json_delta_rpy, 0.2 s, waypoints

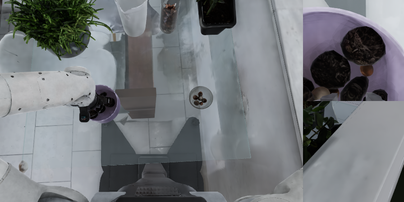R 563 -500 409, 72 41 -56, 50 -87 1, 79. L 315 252 99, 0 14 -99, -1 99 14, 20. Camera 157 12 855, 22 0 -97, 0 -100 0

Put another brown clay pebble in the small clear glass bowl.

{"left": {"position": {"x": -0.8, "y": 6.1, "z": 0.0}, "rotation": {"roll": 0.4, "pitch": 0.1, "yaw": -0.1}}}
